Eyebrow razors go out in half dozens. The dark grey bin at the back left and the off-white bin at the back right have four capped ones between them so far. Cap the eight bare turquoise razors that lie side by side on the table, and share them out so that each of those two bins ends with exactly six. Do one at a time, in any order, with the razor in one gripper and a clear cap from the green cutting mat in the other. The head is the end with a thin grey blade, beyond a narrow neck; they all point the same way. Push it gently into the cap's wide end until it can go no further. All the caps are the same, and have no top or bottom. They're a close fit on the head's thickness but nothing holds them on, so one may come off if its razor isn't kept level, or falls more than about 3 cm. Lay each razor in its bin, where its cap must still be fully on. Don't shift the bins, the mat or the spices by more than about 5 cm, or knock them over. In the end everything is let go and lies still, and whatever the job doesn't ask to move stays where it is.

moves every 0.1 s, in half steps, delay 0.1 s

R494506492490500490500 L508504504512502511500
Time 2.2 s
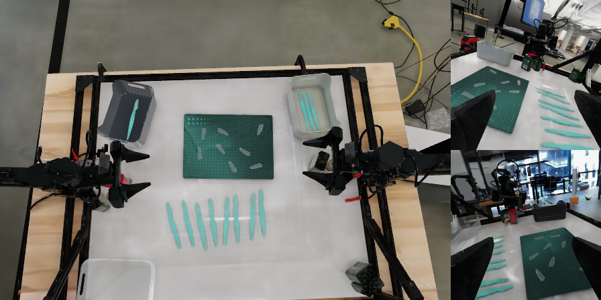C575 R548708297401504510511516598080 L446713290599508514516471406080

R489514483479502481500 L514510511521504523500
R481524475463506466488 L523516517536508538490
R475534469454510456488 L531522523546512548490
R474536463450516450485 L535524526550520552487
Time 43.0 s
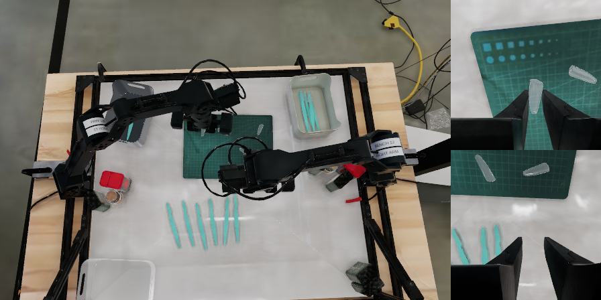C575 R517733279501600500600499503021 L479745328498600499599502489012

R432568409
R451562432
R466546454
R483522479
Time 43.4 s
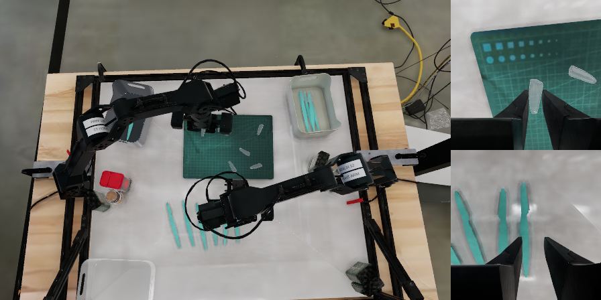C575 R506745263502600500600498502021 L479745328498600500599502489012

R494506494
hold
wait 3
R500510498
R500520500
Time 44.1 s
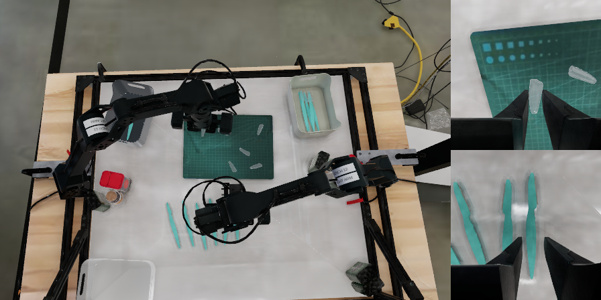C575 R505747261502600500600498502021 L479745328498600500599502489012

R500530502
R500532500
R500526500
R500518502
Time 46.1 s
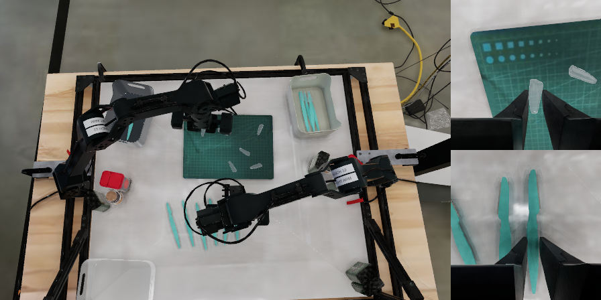C575 R505753261500600500600500501011 L479745328498600500599502489012

R502438510501478522490 L497438480497474472490
R501420518500460536490 L500424466496458456490
R495436526506448546490 L508430454490448448490
R495458530510448548490 L512444452486450445490
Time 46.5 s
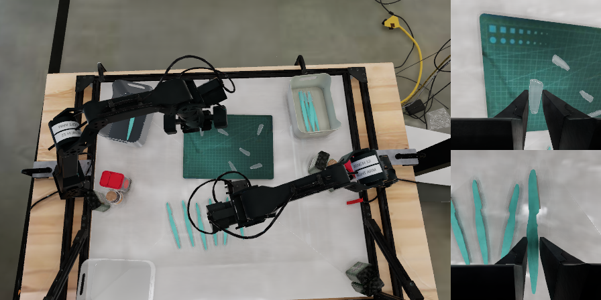C575 R506743263489599500598511516011 L479733325516599500599484507012

R493474532516450549490 L512452450482452447490
R491476534518450549490 L512452450478454447490
R491480534524452551490 L512450450474458447490
R493482534526454551490 L512452448470460447490
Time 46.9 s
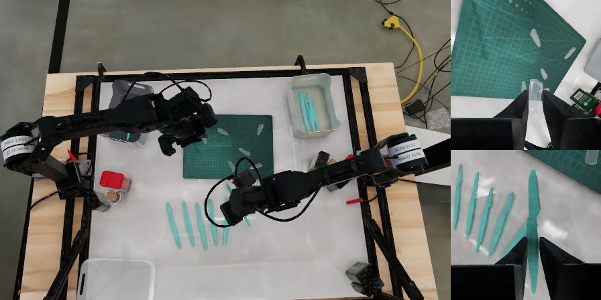C575 R505737271453589498574540555011 L482721314554584502574451546012

R492480536532458549490 L512450450466464446490
R493480532534458550490 L510450452462466446490
R493480534538462550490 L510448450458470446490
R493480534540466552490 L510448450458474446490
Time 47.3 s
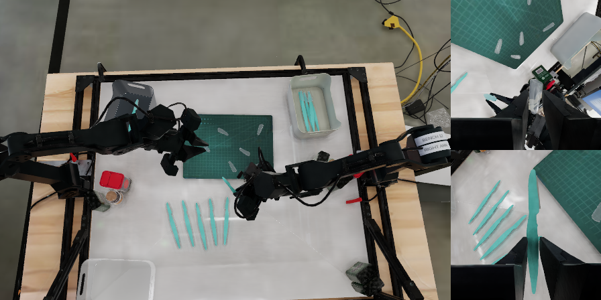C575 R504734278427568498538544581011 L484711304581558502538444573012

R493478532544470550490 L510450450456478446490
R493478532546472550490 L510450450454482446490
R493476534548478550490 L530456451452488444490
R493476532548482552490 L550466452450492444490
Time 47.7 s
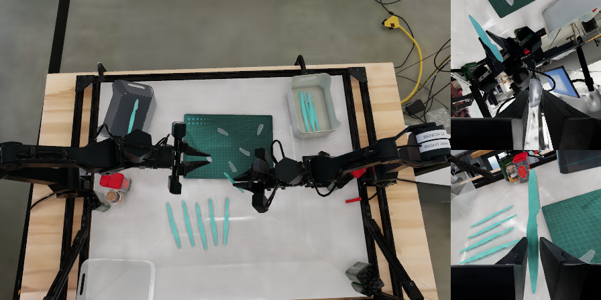C575 R502731285408540497507524597011 L488702294597525503507461592012

R487466529550486552490 L554486464464496460490
R483458529552490550490 L549500480477498477490
R481460519540494538490 L528504493492500492490
R483466513527498527490 L510498498
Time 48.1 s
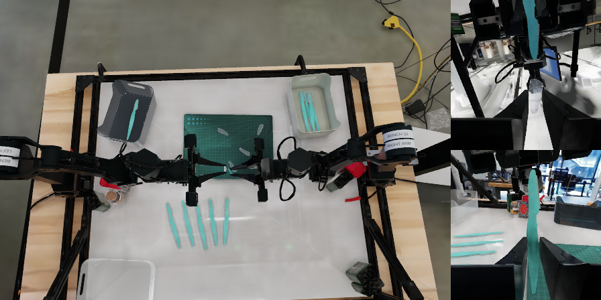C575 R500724292400508497496490599011 L498699288600502503497482598012

R488476503511498515490
R496490500506500504490
R498496498
R498494500
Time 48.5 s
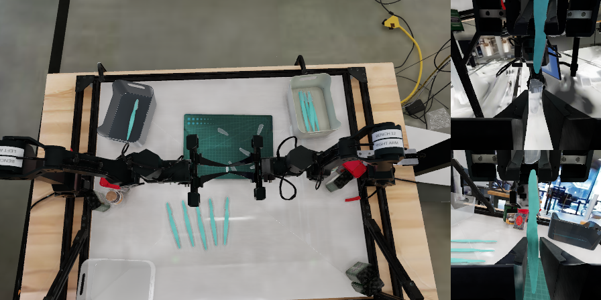C575 R498722293400500496496482598011 L498699288600501503497483598012

hold
R498496500
hold
hold
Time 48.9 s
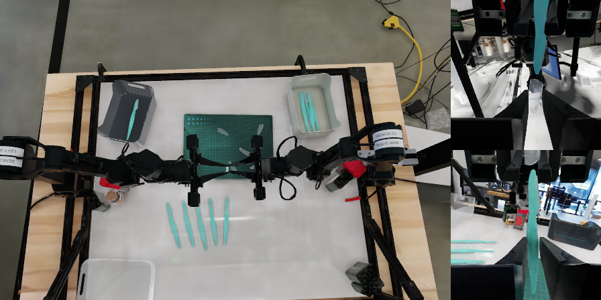C575 R498722293400500496496482598011 L498699288600501503497482598012

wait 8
R496496498
R492494500
R494494498
R498494500
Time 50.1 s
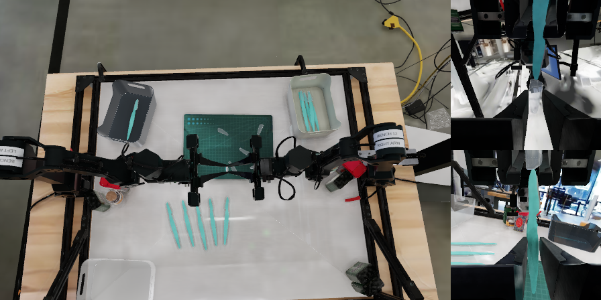C575 R497721292400500496496482598011 L498699288600501504497482598012

R502496500
R504496500
R504498500
R504498500
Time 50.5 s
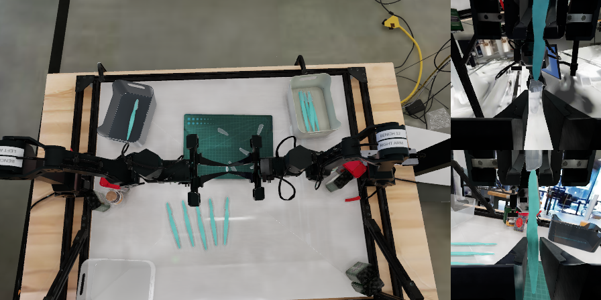C575 R497720292400500496496482598011 L498699288600501504497482598012

hold
R500500498
R496500498
R494498500
